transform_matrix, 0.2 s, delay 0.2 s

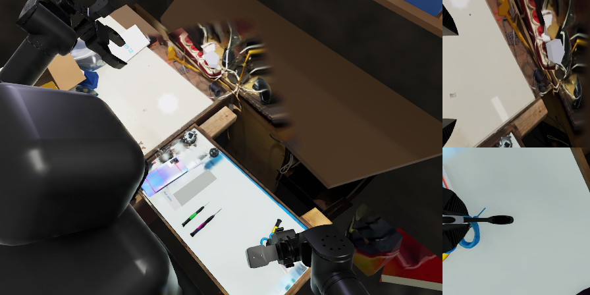R 326 -205 30, -4 20 -98, 47 87 16, 10. L 368 545 230, 48 -26 -84, -49 -87 0, 94. Camera 96 -232 970, 33 36 -87, 74 -67 0
right matrix: -0.883 0.469 -0.040 0.326 0.452 0.869 0.203 -0.205 0.130 0.161 -0.978 0.030; gripper: 0.010
left matrix: 0.730 -0.487 0.480 0.368 -0.409 -0.874 -0.264 0.545 0.548 -0.003 -0.837 0.230; gripper: 0.094

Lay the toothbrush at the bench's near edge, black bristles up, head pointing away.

right matrix: -0.882 0.470 -0.040 0.326 0.452 0.866 0.211 -0.205 0.134 0.168 -0.977 0.053; gripper: 0.000
